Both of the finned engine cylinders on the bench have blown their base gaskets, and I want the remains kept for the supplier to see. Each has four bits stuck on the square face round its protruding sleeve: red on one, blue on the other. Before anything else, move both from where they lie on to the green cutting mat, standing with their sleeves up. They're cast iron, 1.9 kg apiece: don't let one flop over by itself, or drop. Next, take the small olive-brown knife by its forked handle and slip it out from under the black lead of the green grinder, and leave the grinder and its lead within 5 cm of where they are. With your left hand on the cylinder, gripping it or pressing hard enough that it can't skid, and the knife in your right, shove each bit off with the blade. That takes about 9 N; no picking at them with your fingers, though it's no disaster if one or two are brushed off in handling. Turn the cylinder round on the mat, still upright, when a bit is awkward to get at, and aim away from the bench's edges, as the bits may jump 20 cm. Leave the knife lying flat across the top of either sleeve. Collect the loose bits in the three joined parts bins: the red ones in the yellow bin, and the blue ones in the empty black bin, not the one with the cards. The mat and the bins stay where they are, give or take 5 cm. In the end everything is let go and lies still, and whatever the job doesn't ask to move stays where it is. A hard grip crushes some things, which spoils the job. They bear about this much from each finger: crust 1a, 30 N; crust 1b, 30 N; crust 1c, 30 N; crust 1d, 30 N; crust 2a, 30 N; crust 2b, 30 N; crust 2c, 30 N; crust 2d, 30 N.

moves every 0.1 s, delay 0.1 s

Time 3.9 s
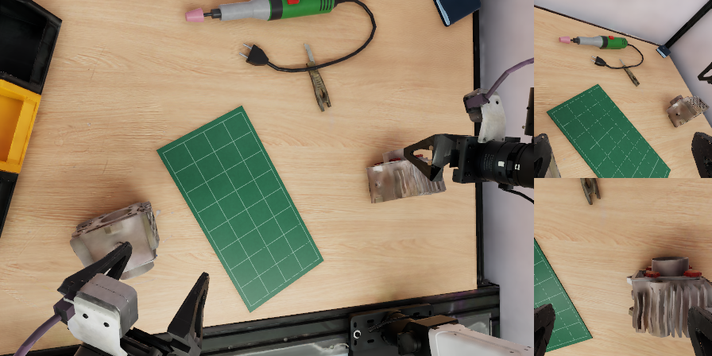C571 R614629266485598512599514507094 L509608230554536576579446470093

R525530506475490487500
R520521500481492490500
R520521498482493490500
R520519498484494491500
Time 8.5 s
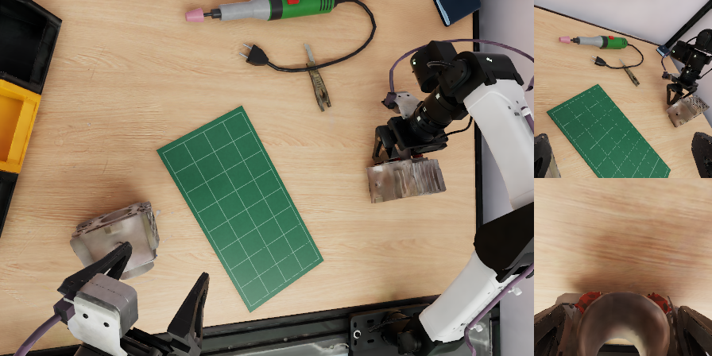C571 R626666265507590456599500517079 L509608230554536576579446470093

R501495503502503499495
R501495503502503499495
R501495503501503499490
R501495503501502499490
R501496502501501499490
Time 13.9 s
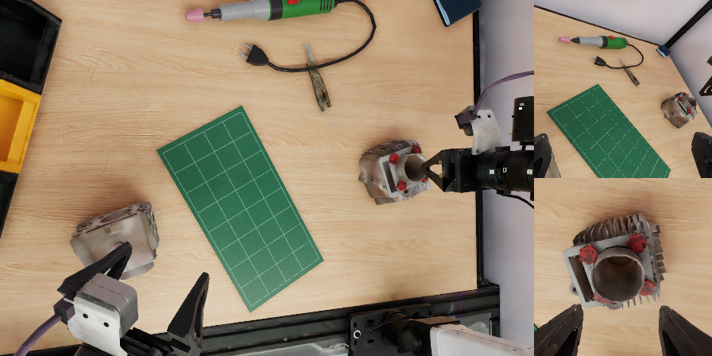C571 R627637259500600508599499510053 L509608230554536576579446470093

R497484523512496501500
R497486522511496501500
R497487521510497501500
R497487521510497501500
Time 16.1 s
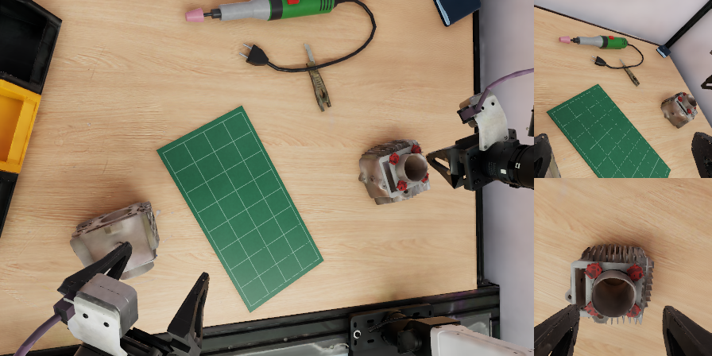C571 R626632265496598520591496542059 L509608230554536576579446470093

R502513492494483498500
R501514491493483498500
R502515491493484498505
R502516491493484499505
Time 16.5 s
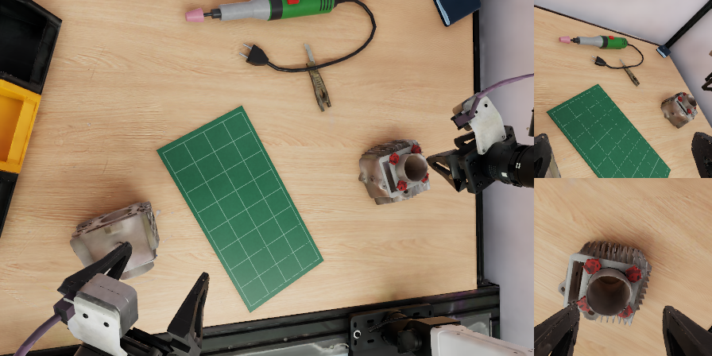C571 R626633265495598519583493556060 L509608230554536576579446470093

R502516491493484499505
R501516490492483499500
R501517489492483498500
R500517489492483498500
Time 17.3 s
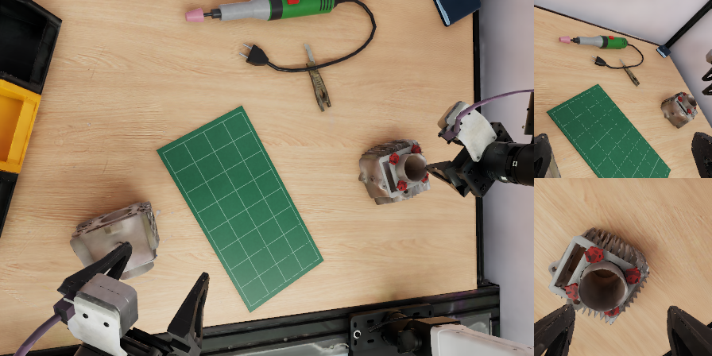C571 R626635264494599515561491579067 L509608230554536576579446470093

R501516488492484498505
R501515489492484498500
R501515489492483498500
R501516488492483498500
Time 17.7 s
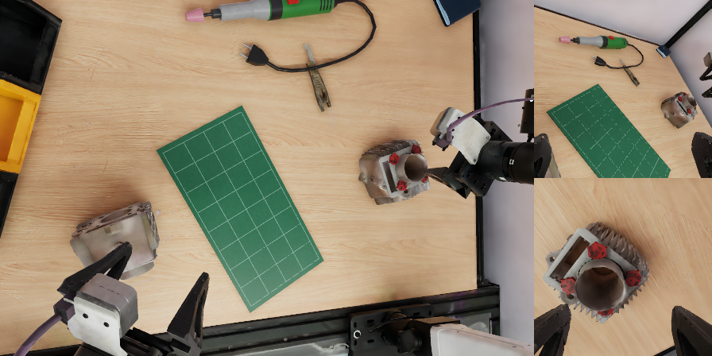C571 R626636264494599513548491588071 L509608230554536576579446470093

R501516488492483498500
R501516488492483498500
R501516487491483498505
R501517487491483498505
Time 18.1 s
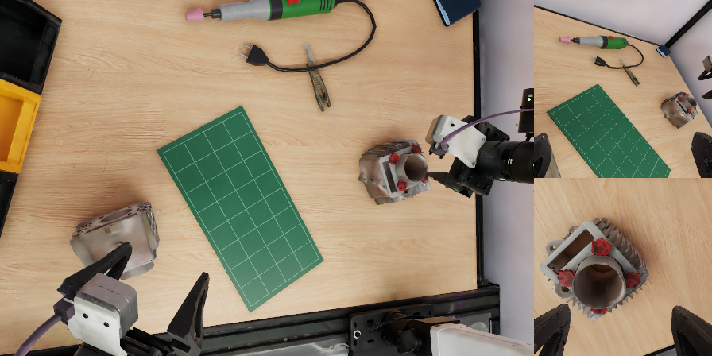C571 R626637263494599512533491594073 L509608230554536576579446470093

R501517486491483497505
R501517487491483497500
R501517486491483497500
R501518485490483497500
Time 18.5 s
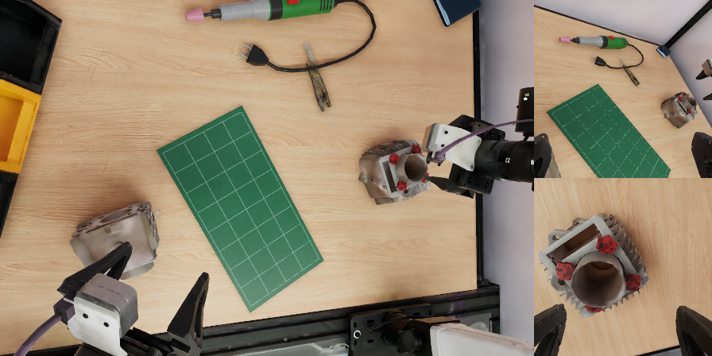C571 R626638263495599510518491598077 L509608230554536576579446470093

R502518485490483496500
R502518484490483496500
R502518484490483496506
R501518484490482496506
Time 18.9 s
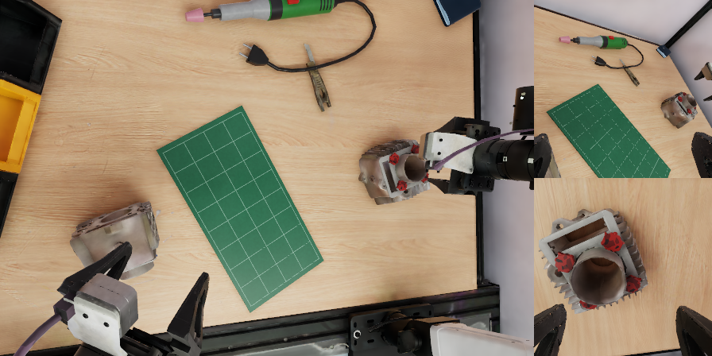C571 R627638263495600509503491600079 L509608230554536576579446470093

R500519483489482496505
R500520483489482496500
R500519483489487497500
R500517483490491498500
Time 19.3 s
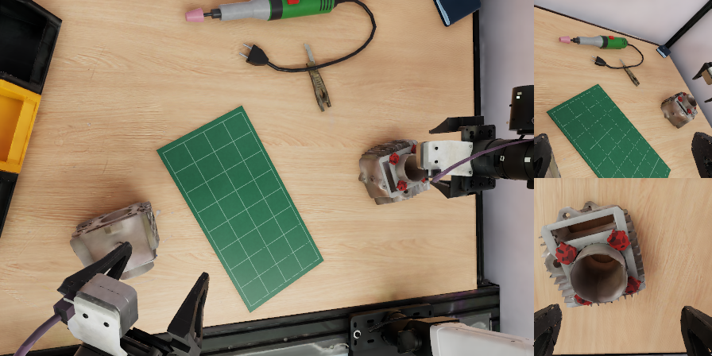C571 R627639263497600507487492599084 L509608230554536576579446470093

R500516484490495498500
R500516484490497498500
R500515484490498498500
R500515484490499499500
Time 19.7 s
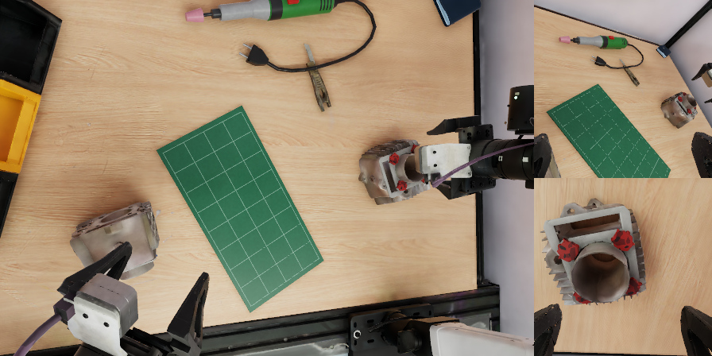C571 R627640262497600506484494598084 L509608230554536576579446470093

R500513486491499499500
R500508490494500499500
R500503495
hold
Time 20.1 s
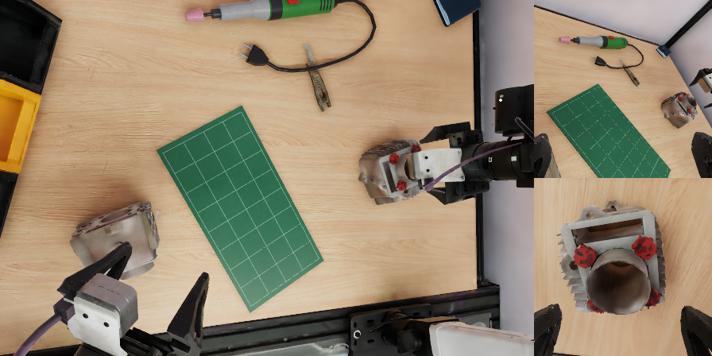C571 R627644259498600498483502598084 L509608230554536576579446470093

hold
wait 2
R500507501
R500513501
R499517502502500501500
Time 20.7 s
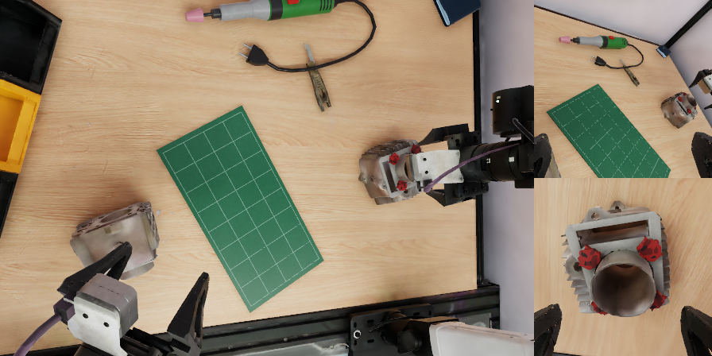C571 R627645257499600496482504598084 L509608230554536576579446470093

R500515506504500501495
R499512509505500500495
R500509510505500500494
R500507510505500500500
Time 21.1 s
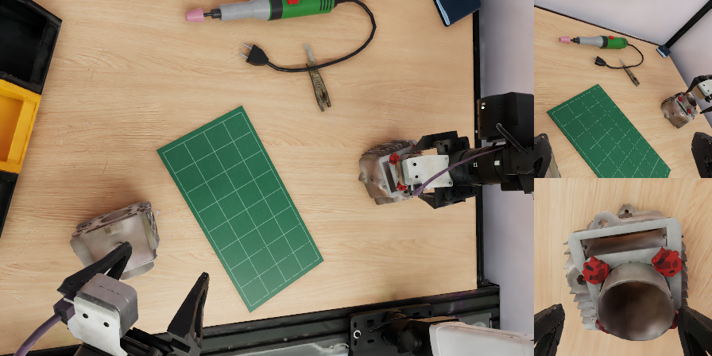C571 R627650256499600495482504598079 L509608230554536576579446470093

R500507509505500500493
R499508509504500501495
R499507508504500501500
R500504509504501501500
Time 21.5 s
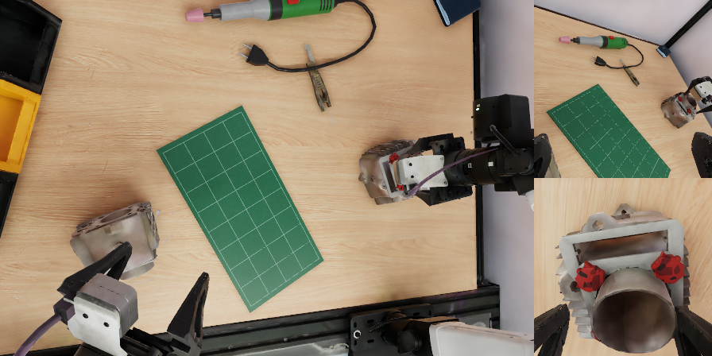C571 R627652256499600496482503598073 L509608230554536576579446470093

R500503508503501500500
R500501508503500500495
R500501507503500500495
R500501507503500500490
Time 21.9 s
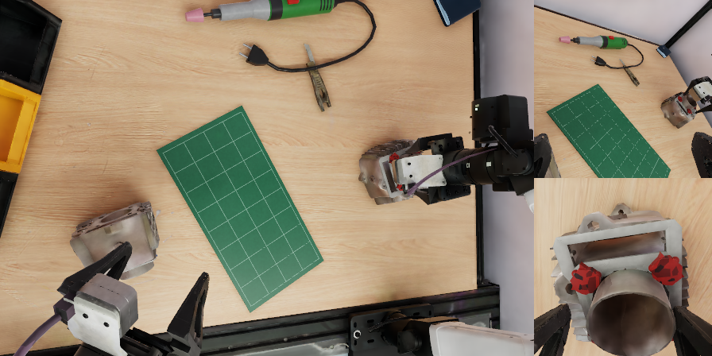C571 R627653257499600497482503598068 L509608230554536576579446470093

R500501506502500500490
R500501505502500500490
R500501503501500500490
R500501502500500500490
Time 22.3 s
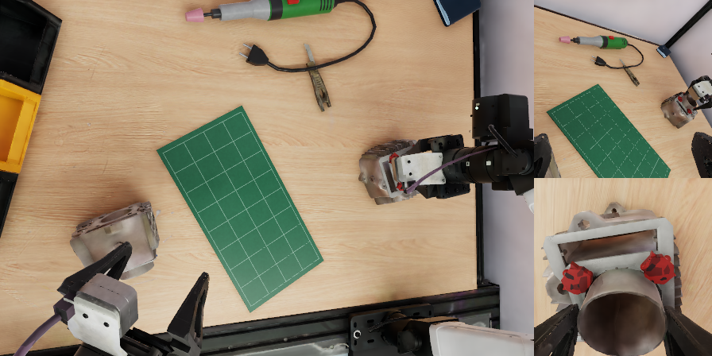C571 R627653258499600500482500598054 L509608230554536576579446470093

R500500500500500500490
R500500500500500500495
R500500500500500500495
R500500500500500500495
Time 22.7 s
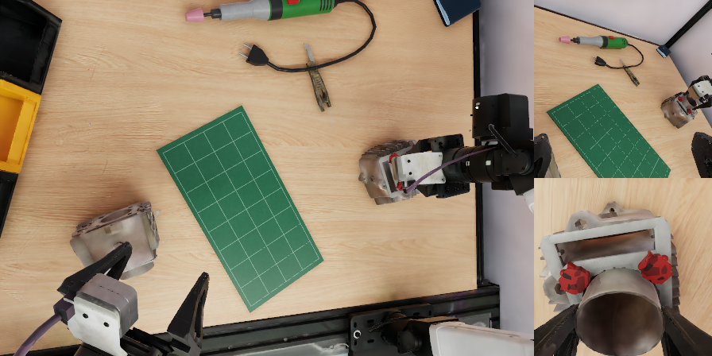C571 R627653258499600500482500598055 L509608230554536576579446470093

R500500500500500500505
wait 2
R500500500500500500490
hold
R500493500
R500486500
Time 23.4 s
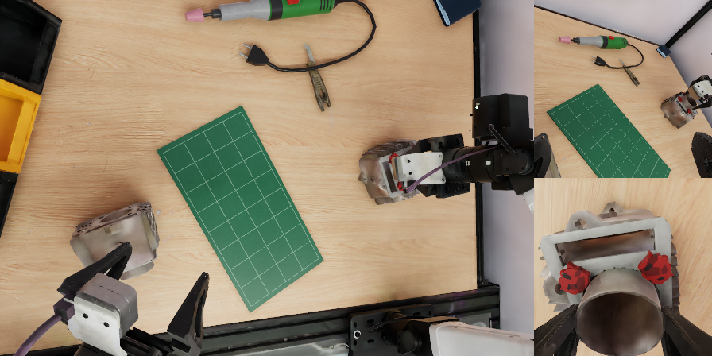C571 R627653258499600499482500598054 L509608230554536576579446470093

R500479500
R500472500
R500465499
R500458499
R500451498
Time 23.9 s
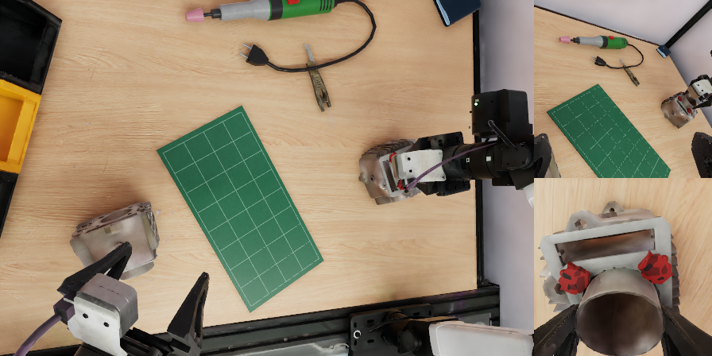C571 R627653259499600496482503598054 L509608230554536576579446470093

R500445498503500500490
R500446500505500500490
R500451501507500500490
R500457502507500500490
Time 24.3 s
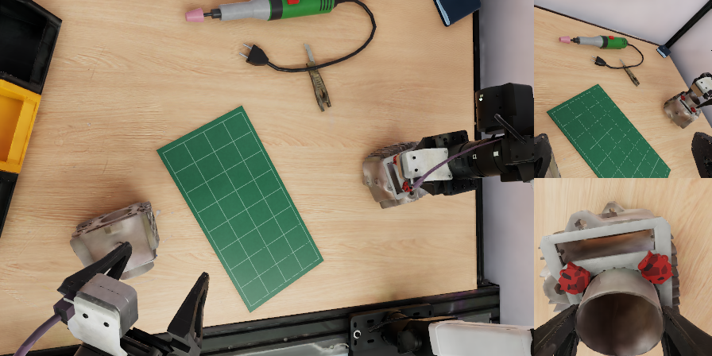C571 R627649258499600493482507598054 L509608230554536576579446470093

R500461500507500500490
R500461500507500500490
R500461501507500500490
R500462501507500500490
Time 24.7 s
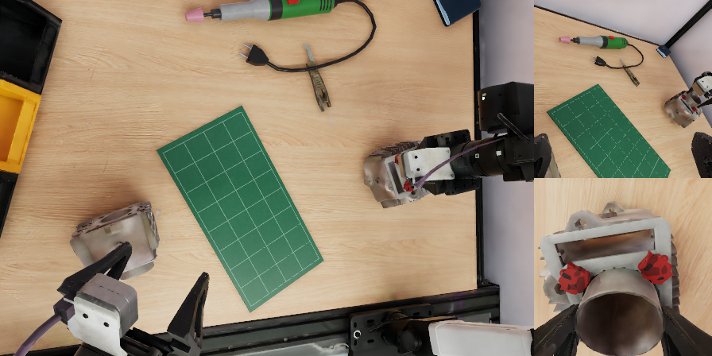C571 R627648258499600492482507598054 L509608230554536576579446470093

R500466501507500500490
R500472500507500500490
R500480498506500500490
R500488498503500500490
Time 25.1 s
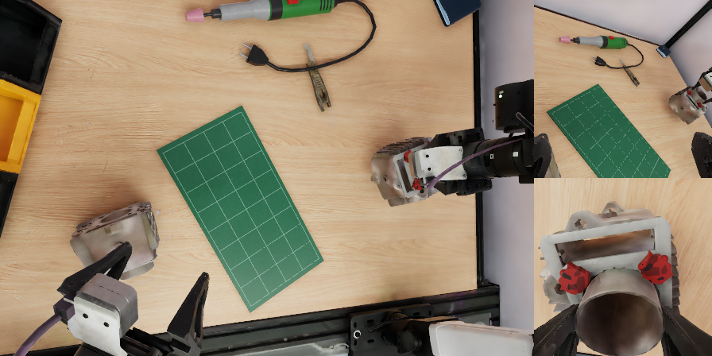C571 R627640258499600497482502598054 L509608230554536576579446470093

R501496501
R501503505
R501505508
R501505510
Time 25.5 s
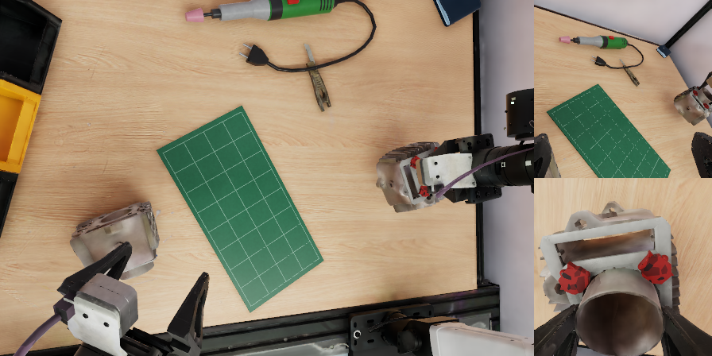C571 R627638256499600497482503598054 L509608230554536576579446470093

R500505509
R500505508
R500505506
R501504504
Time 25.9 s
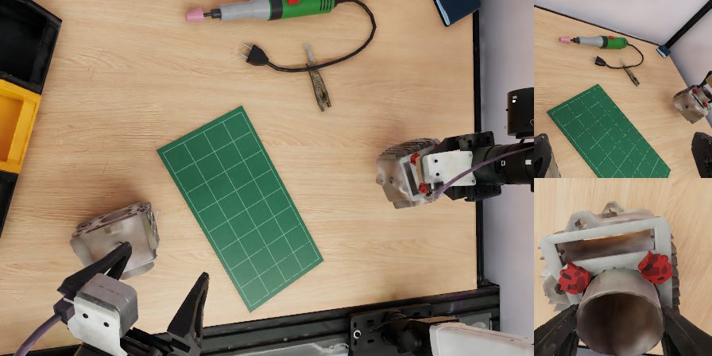C571 R627638258499600499482500598054 L509608230554536576579446470093

R500504502
R500503501
hold
hold
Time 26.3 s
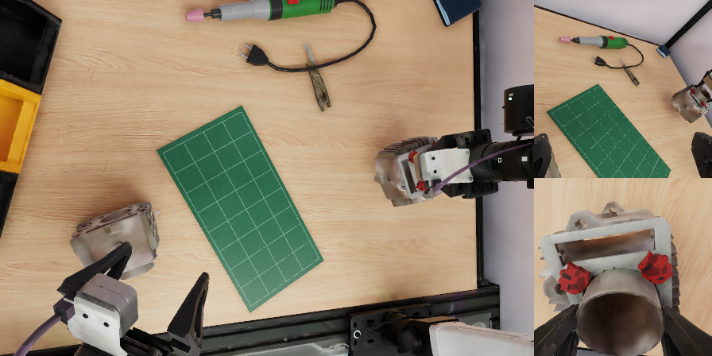C571 R627639259499600498482502598054 L509608230554536576579446470093

hold
hold
hold
hold
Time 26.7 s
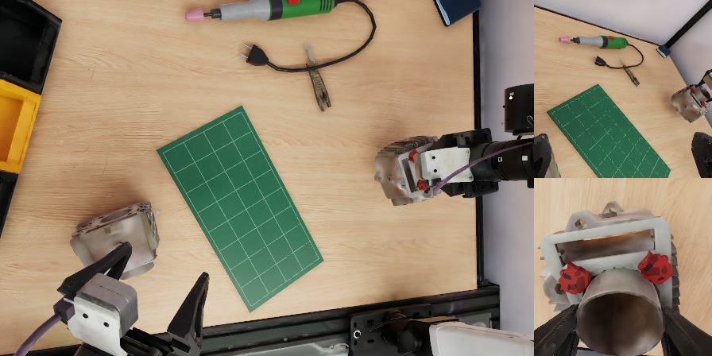C571 R627639259499600499482501598054 L509608230554536576579446470093

hold
R487500491499506500490
R474500484498511501490
R467500480498514501490
R459500473497519503490
R457499467497524503490
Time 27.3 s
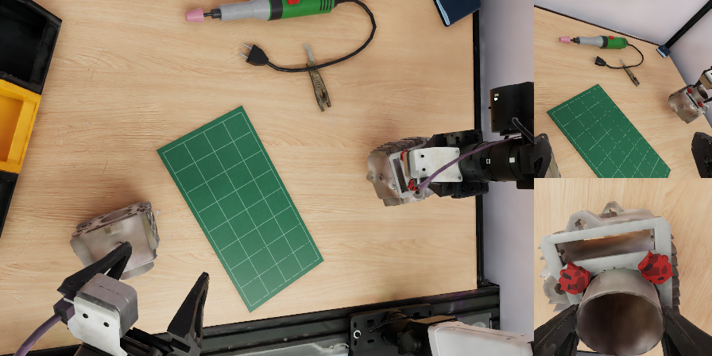C571 R619640257500600498488502599054 L509608230554536576579446470093

R469497470498523503490
R474496472498526502490
R477497474499529502490
R478498474498532501490
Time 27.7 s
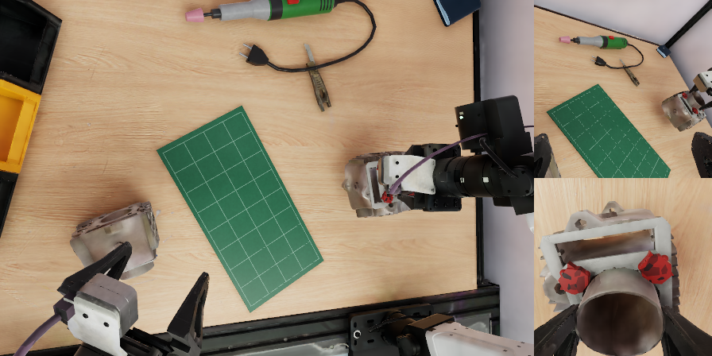C571 R609639252497600498507503600054 L509608230554536576579446470093

R479500474498533501490
R477500474498534501490
R477500475499534502490
R477500476499535502490
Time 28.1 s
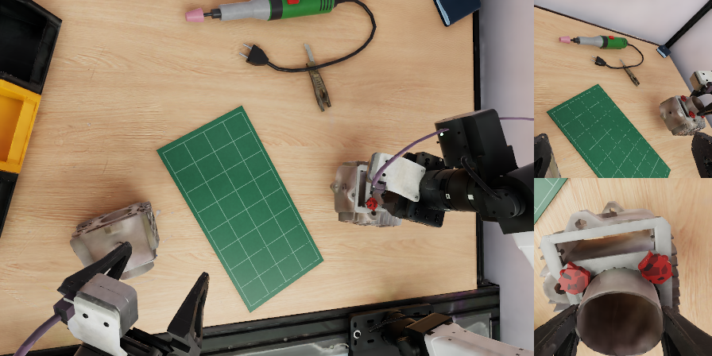C571 R603639248499600498529502596054 L509608230554536576579446470093

R477501477499535502490
R477501479500535502490
R477502479500535502490
R477502480500535502490
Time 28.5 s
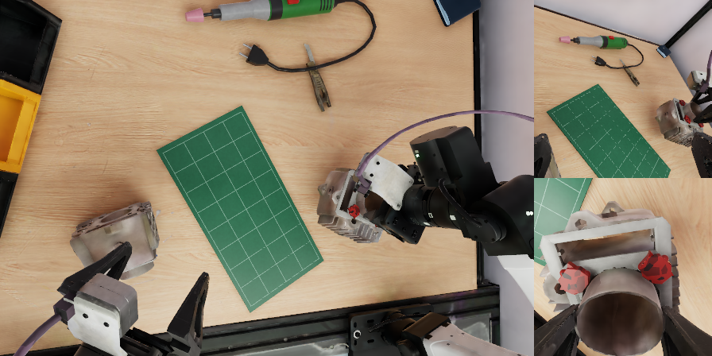C571 R594639242499600498557502582054 L509608230554536576579446470093

R478502480500535502490
R478502481501536502490
R478502482501536502490
R478501482501536502490
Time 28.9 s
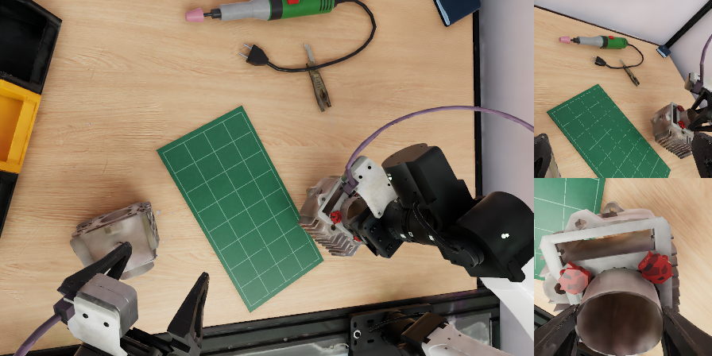C571 R587639237500600499577501563054 L509608230554536576579446470093

R478501483501535502490
R478502484502535502490
R478502485502535502490
R478503486502536502490
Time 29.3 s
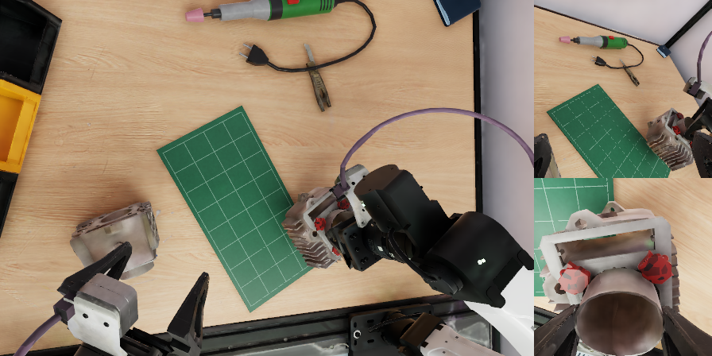C571 R580639232500600499592500540054 L509608230554536576579446470093

R477504487502536502490
R476505489502536502490
R476505490502535502490
R475506491502535502490
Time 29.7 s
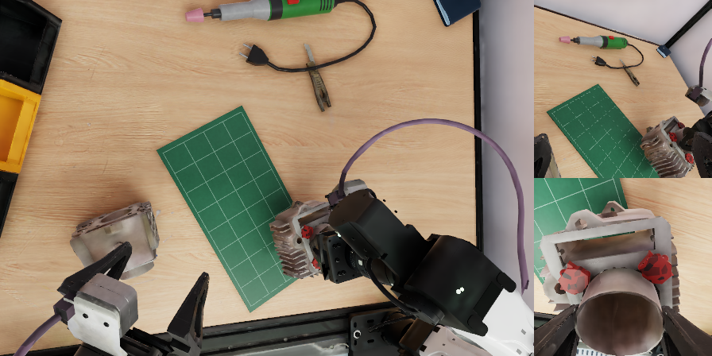C571 R574639226500600500599500513054 L509608230554536576579446470093

R473507493502535502490
R473507495502534502490
R474506498503531502490
R476503501504527503490
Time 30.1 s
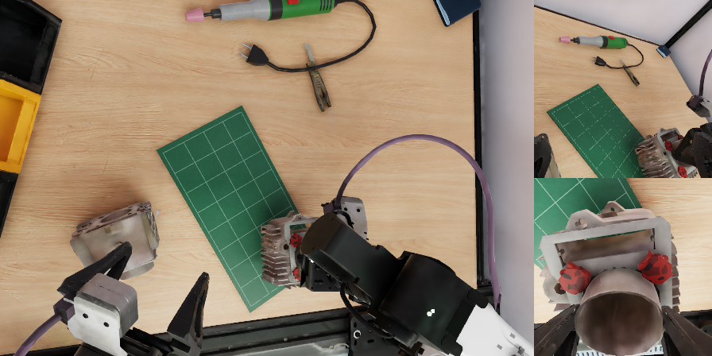C571 R568642222503600499599497486054 L509608230554536576579446470093

R482501504504520503490
R485501504504517503490
R487501503503515502490
R487502502503515501490
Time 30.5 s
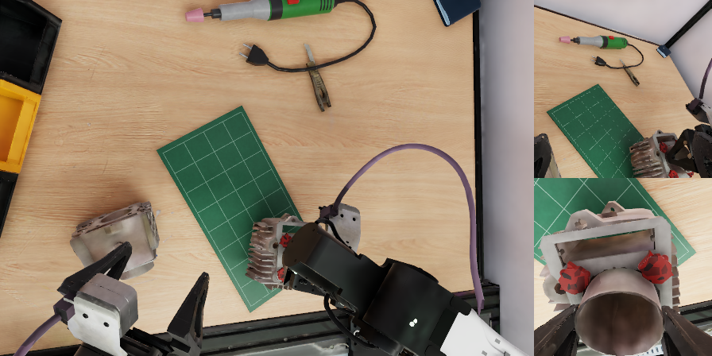C571 R564642221501600500596499471054 L509608230554536576579446470093

R486502501503514501490
R486501500503514502490
R487501501503512502490
R490500503503510502490
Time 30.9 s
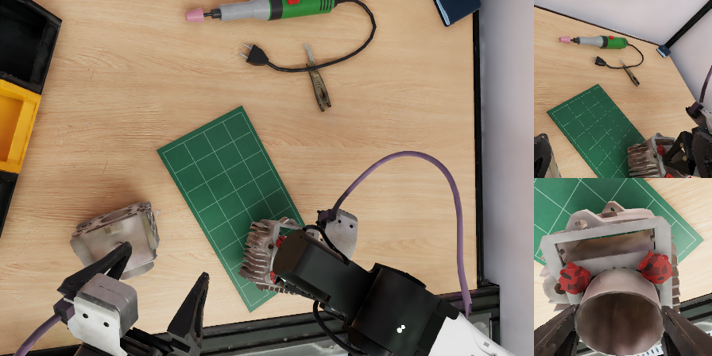C571 R562643219502600500592498461054 L509608230554536576579446470093

R492500505503507502490
R493500506503505502490
R494500506503504502490
R494500506503503502490
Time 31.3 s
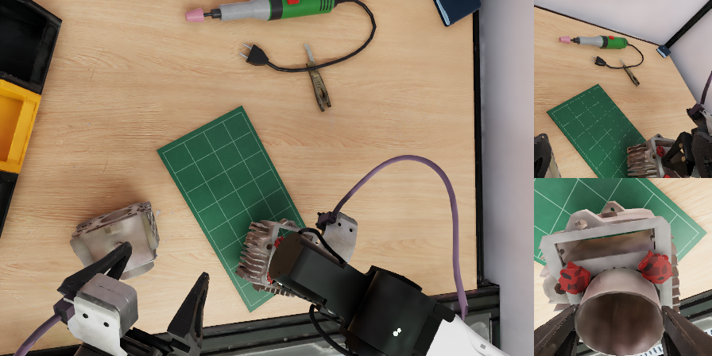C571 R561643219502600500591498458054 L509608230554536576579446470093

R494500506503503502490
R494500506503503502490
R495499505503502501490
R497499504
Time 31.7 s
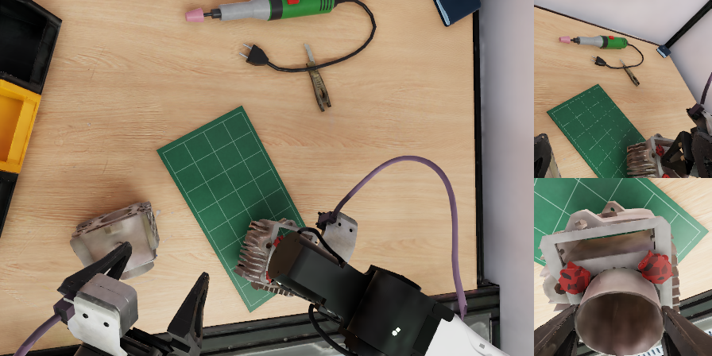C571 R560643220502600501590499456054 L509608230554536576579446470093

R498499503
hold
hold
hold
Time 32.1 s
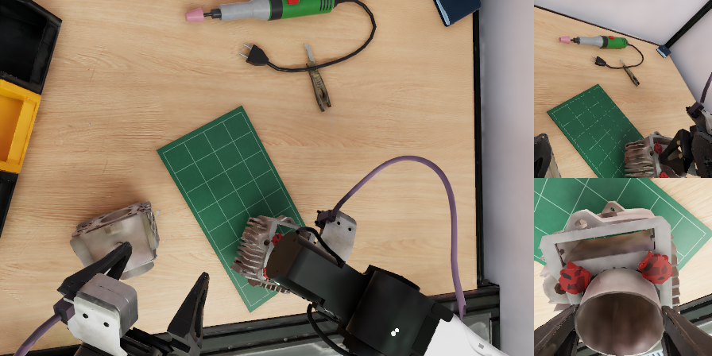C571 R560643220501600502589500455054 L509608230554536576579446470093

hold
R500506499499499501490
R499512499
R499518498498499503490
R498524497497499503490
R501527496497499502490
R502524494496499501490
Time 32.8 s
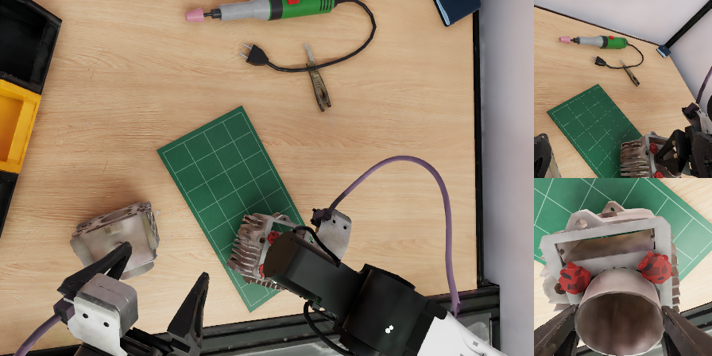C571 R558645221499600503589503455054 L509608230554536576579446470093

R502522494496499501490
R501520495497499501490
R500521495497499501490
R500522495497499501490
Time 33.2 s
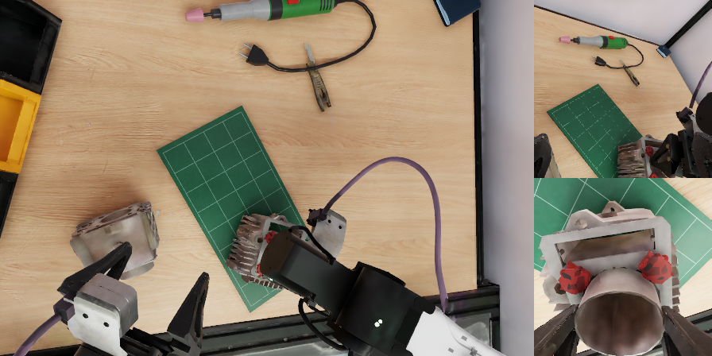C571 R559649221499600503589503455054 L509608230554536576579446470093

R501519496497499501490
R503516495497499501490
R503512495497499501490
R503510495497499501490
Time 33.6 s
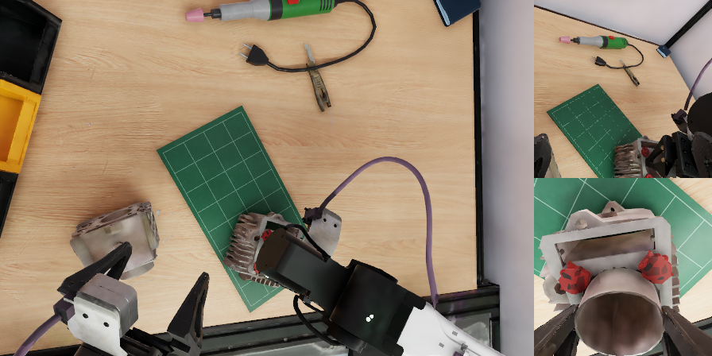C571 R558652221498600503589503455054 L509608230554536576579446470093

R503509495497499501514
R503508494497499500510
R504507493496499500524
R508513491494499496514
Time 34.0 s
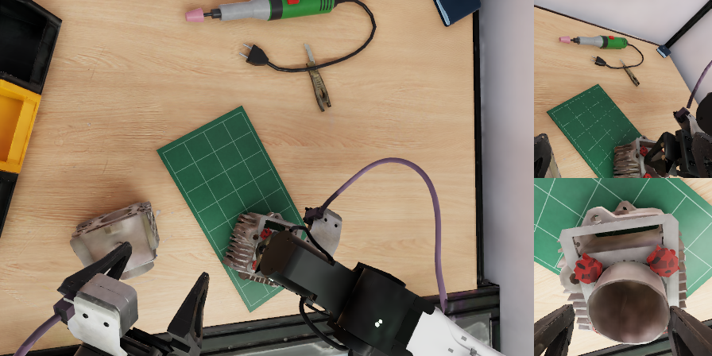C571 R556648222492599506589510456069 L509608230554536576579446470093

R510509491494499494514
R512501491494499492500
R513493491494499492506
R515489490494499491500
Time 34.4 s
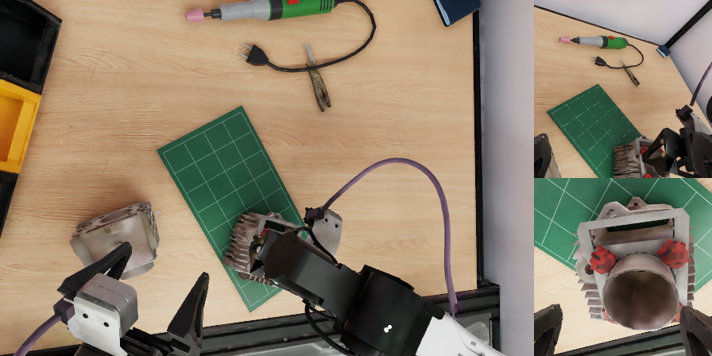C571 R554645223488599507589514456084 L509608230554536576579446470093

R518490488493499490506
R520491487492499489500
R520500487492499488500
R520509487492499488500
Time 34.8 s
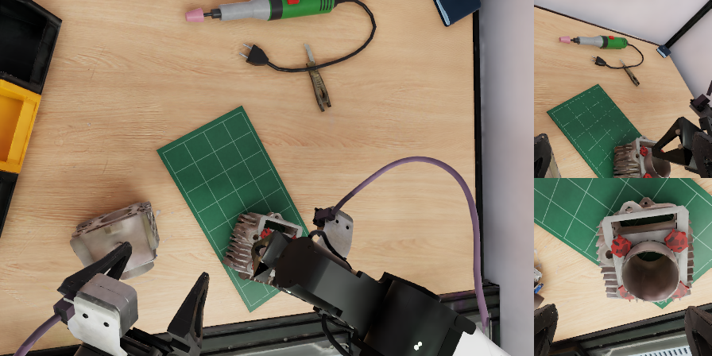C571 R553636223487599508589515456089 L509608230554536576579446470093

R520517487492499488500
R519519488492499489500
R517519489492499490500
R516519490493499490500
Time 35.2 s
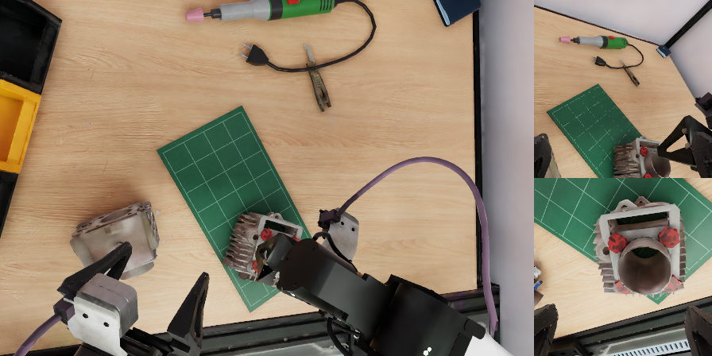C571 R555635222489599506589513456089 L509608230554536576579446470093

R515518491493499490500
R512517493494500492500
R508514496496500494500
R504510498497500496500
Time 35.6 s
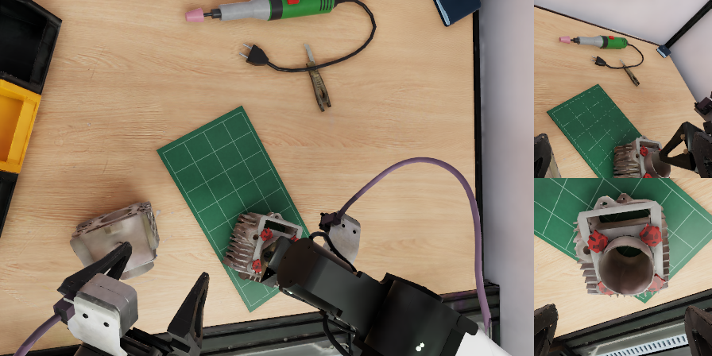C571 R558639220496600502590505457089 L509608230554537576579446470093

R501504501
hold
R499498502
R499498502
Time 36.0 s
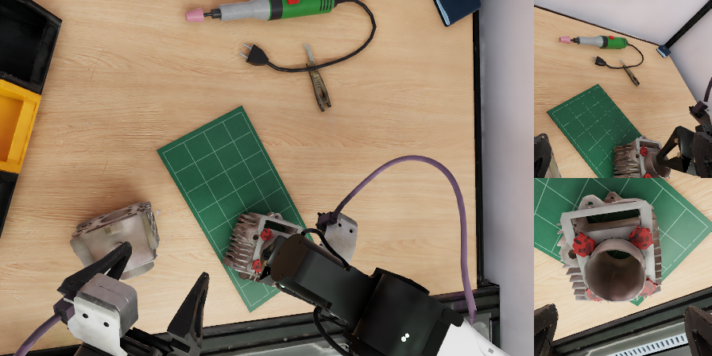C571 R559640219498600500590502457089 L509608230554536576579446470093

R498498501
R498498501
R498498501
R498498501
R498498501
R498498501
R498498501
R510489505505497500500 L499500495498496504500
R522481510509493500500 L498501490497493507500
R531474513512490499500 L498500486496490509500
R540469515515487498500 L493499486495487511500
